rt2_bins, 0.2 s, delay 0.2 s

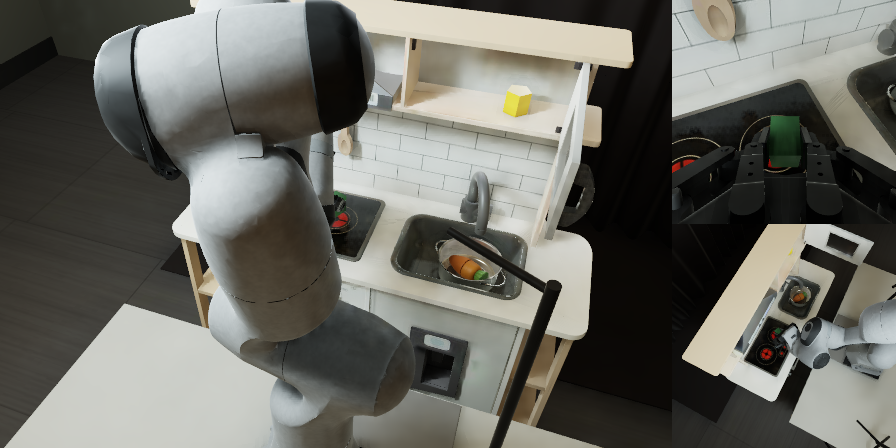R 432 133 127, 65 -27 -71, -37 -93 2, 25. Camera -378 -174 822, 71 26 -66, 35 -94 0

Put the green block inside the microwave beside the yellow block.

0 128 128 128 129 127 127 255
